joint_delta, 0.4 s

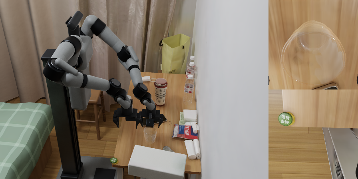R joints -70 90 -84 -128 -1 27 -58, 305 -299 240, 1 0 -100, 100 1 1, 89. L joints -50 -14 -75 -65 -7 69 -56, 417 -142 119, 1 0 -100, -100 0 -1, 89. Camera 474 -1535 1319, -9 82 -56, 99 11 0

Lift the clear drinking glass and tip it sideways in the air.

L548476501567475462520500
